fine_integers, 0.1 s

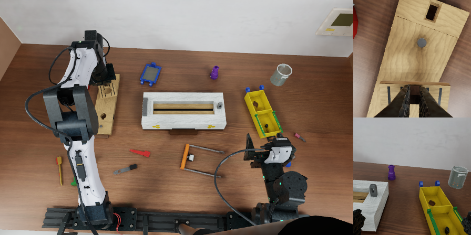R 240 -244 186, 100 6 -8, 7 -100 7, 89. L 497 321 74, 19 6 -98, 32 -95 0, 7. Camera -32 33 836, 45 0 -89, 3 -100 2
24015,-24369,18577,22966,1455,21336,8920,49699,32095,7418,-30545,-5099,-3068,724

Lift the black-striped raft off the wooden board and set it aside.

24015,-24368,18595,22960,1455,21343,8920,49139,27798,6220,-31114,-2894,-2658,0
